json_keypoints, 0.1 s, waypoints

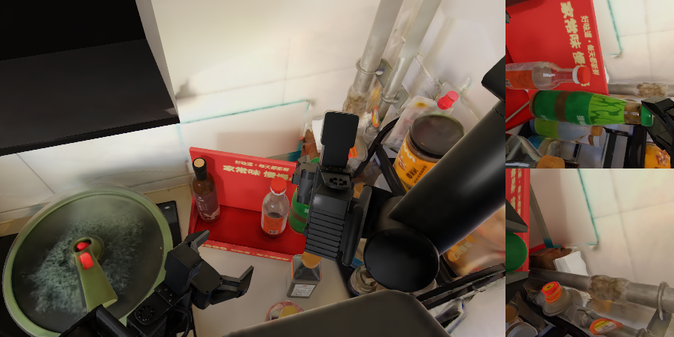R 433 -159 361, 72 -29 -63, -38 -93 0, 40. L 359 23 242, 57 -75 -35, -80 -60 0, 103. Camera 117 47 924, 51 -13 -85, -23 -97 1
{"right": {"points": [346.5, -123.7, 435.7, 444.5, -131.2, 360.6, 421.8, -186.6, 360.5]}, "left": {"points": [290.9, 113.1, 283.7, 309.5, -14.0, 242.5, 407.9, 60.5, 241.9]}}

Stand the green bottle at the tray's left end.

{"right": {"points": [327.4, -113.5, 439.3, 422.1, -129.0, 364.3, 406.3, -168.0, 364.2]}, "left": {"points": [291.5, 113.0, 283.2, 309.7, -14.3, 241.9, 408.5, 60.1, 241.5]}}
